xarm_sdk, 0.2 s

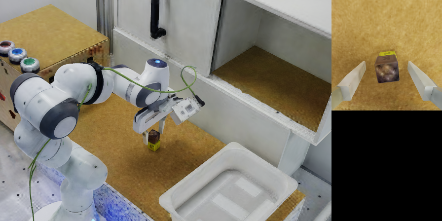R 352 -22 58, 0 0 -100, 100 5 0, 79. Camera -619 -909 1284, 58 50 -64, 69 -72 6
arm.set_servo_cartesian([351.6, -22.4, 57.8, -180.0, -0.2, 92.7])
arm.set_gripper_position(846)

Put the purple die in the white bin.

arm.set_servo_cartesian([351.7, -22.6, 58.9, -180.0, -0.2, 92.3])
arm.set_gripper_position(414)
